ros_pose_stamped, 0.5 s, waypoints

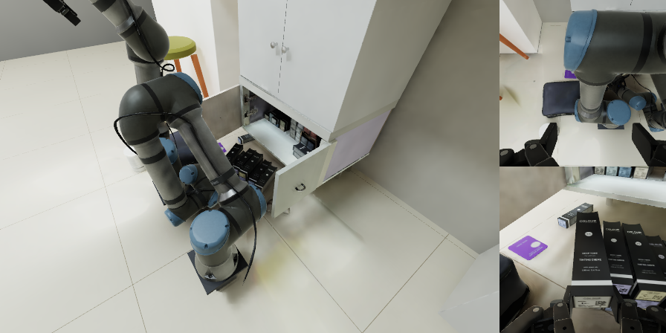R 262 211 128, 71 41 -57, 50 -87 0, 46. L -70 357 790, 50 0 -87, 0 -100 0, 87. Camera -76 -530 938, 39 58 -71, 83 -56 0
right_pose: {position: {x: 0.2621, y: 0.2110, z: 0.1282}, orientation: {x: -0.856, y: -0.230, z: -0.448, w: 0.118}}
right_gripper: {position: 0.0457}
left_pose: {position: {x: -0.0704, y: 0.3570, z: 0.7905}, orientation: {x: -0.967, y: 0.000, z: -0.257, w: 0.001}}
left_gripper: {position: 0.0871}

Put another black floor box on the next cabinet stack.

right_pose: {position: {x: 0.3509, y: 0.2132, z: 0.2140}, orientation: {x: -0.864, y: -0.188, z: -0.456, w: 0.100}}
right_gripper: {position: 0.0052}
left_pose: {position: {x: -0.0705, y: 0.3570, z: 0.7906}, orientation: {x: -0.967, y: 0.000, z: -0.256, w: 0.001}}
